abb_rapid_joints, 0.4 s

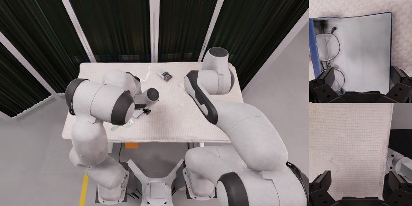R joints 1 -39 1 -154 0 112 46, 323 -244 296, -4 0 -100, -100 0 4, 85. L joints -34 14 11 -146 59 159 -76, 421 90 38, 27 26 -93, -70 -61 -38, 85. Camera -144 14 1122, 48 -2 -88, -4 -100 0
T_ROB_R: MoveAbsJ [0.5,-39.4,0.6,-153.8,0.2,111.9,46.0], vmax, fine, tool0;
T_ROB_R: g_MoveTo 84.9;
T_ROB_L: MoveAbsJ [-34.4,14.5,11.1,-146.3,59.4,159.2,-76.4], vmax, fine, tool0;
T_ROB_L: g_MoveTo 84.8;

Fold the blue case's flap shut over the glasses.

T_ROB_L: MoveAbsJ [-35.7,15.6,12.6,-146.0,61.9,160.7,-79.8], vmax, fine, tool0;
T_ROB_L: g_MoveTo 85.0;
